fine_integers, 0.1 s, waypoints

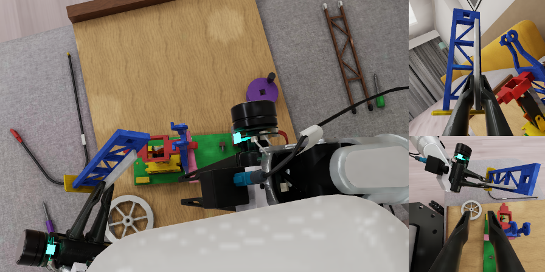R 203 25 304, 10 80 -59, 99 -7 8, 18. L 232 135 214, 77 -54 32, -33 -78 -53, 6. Camera 163 17 781, 19 -4 -98, -20 -98 0
20268,2473,30358,-17184,-16670,-9458,1816,23220,13468,21388,14992,-10338,25411,570

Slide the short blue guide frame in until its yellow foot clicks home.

20263,2481,30358,-17172,-16562,-9586,1799,22280,13256,22236,13888,-10764,25996,0
